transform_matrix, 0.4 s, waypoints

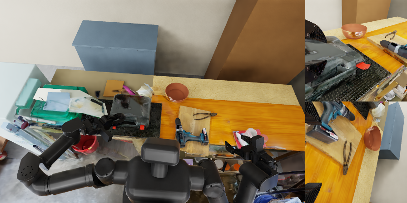R 263 -438 233, 74 32 -59, 39 -92 -1, 105. L 368 243 181, 54 -65 -54, -46 31 -83, 34. Camera -128 35 1239, 52 2 -85, 7 -100 2
right matrix: 0.547 0.393 0.739 0.263 0.228 -0.920 0.320 -0.438 0.805 -0.007 -0.593 0.233; gripper: 0.105
left matrix: -0.707 -0.461 0.537 0.368 -0.695 0.311 -0.648 0.243 0.131 -0.831 -0.540 0.181; gripper: 0.034

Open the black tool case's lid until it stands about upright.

left matrix: -0.658 -0.395 0.641 0.296 -0.748 0.446 -0.492 0.321 -0.091 -0.803 -0.589 0.136; gripper: 0.032
